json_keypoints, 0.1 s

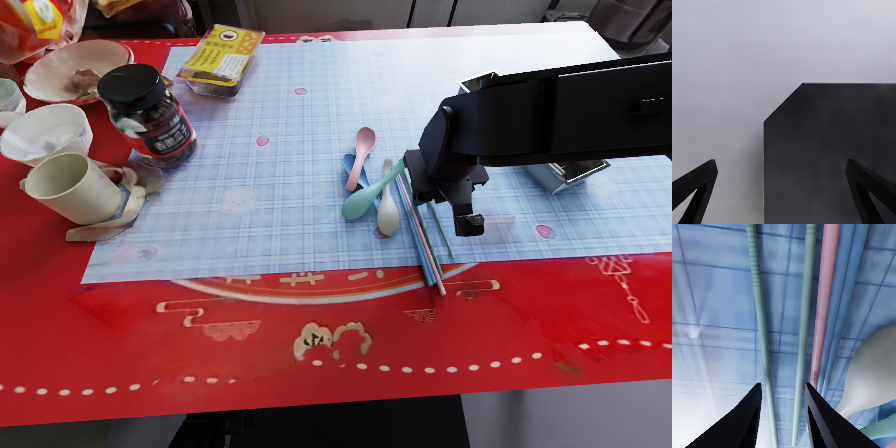R 500 -122 21, 9 2 -100, -15 99 0, 32. L 219 274 -383, 35 0 -94, 0 -100 0, 99. Base. Camera 221 27 422, 50 0 -86, -1 -100 -1
{"right": {"points": [488.8, -123.7, 140.3, 504.1, -147.5, 20.8, 496.3, -95.6, 21.0]}, "left": {"points": [177.0, 273.6, -271.0, 219.5, 214.1, -383.2, 219.4, 333.2, -383.2]}, "base": [0.0, 0.0, 0.000]}

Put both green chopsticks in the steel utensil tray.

{"right": {"points": [489.5, -123.7, 137.4, 504.7, -148.4, 17.9, 496.8, -95.0, 18.0]}, "left": {"points": [176.8, 273.6, -271.1, 219.4, 214.1, -383.3, 219.4, 333.2, -383.2]}}
